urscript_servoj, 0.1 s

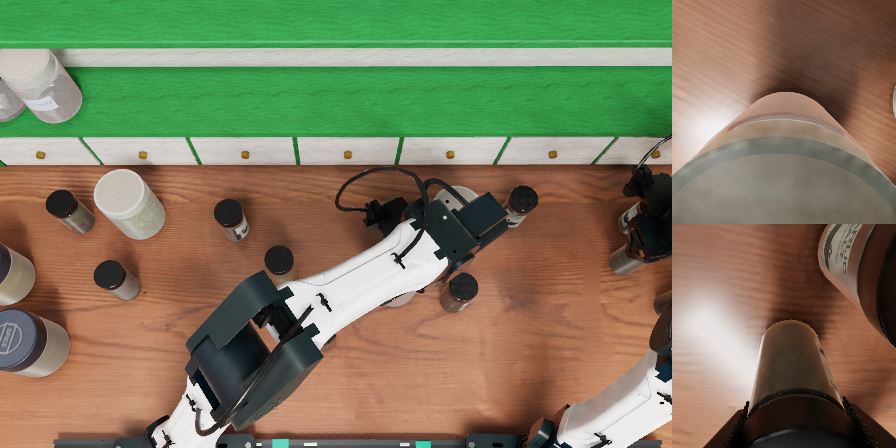R joints -32 113 82 -59 -1 -43, 305 -446 74, 0 0 -100, 21 -98 0, 44. L joints -56 121 97 -64 -15 -81, 270 -60 88, 22 13 -97, 43 -90 -2, 80. Camera 31 32 906, 36 0 -93, 0 -100 0
servoj([-0.5546, 1.9808, 1.4328, -1.0340, -0.0219, -0.7453]) # right
rq_move(145) # right
servoj([-0.9812, 2.1151, 1.6942, -1.1213, -0.2576, -1.4166]) # left
rq_move(55) # left

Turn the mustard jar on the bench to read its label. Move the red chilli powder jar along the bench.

servoj([-0.5556, 1.9939, 1.4918, -1.0823, -0.0219, -0.7463]) # right
rq_move(177) # right
servoj([-0.9792, 2.1148, 1.7709, -1.1978, -0.2565, -1.4033]) # left
rq_move(89) # left
